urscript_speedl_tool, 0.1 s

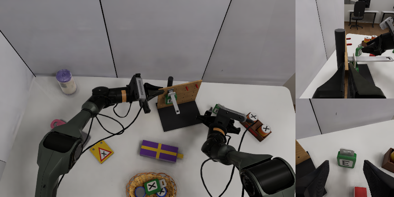R 279 868 386, 32 50 80, 93 0 -37, 61. L 42 782 442, 95 20 23, 24 0 -97, 5. Camera 942, -1 89 46, 100 1 0

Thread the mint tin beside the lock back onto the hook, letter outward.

speedl(in_tool([-0.013, -0.027, 0.017, -0.34, -0.02, 0.18]), a=5) # right
rq_move(96) # right
speedl(in_tool([0.000, 0.000, 0.000, 0.00, 0.00, 0.00]), a=5) # left
rq_move(255) # left
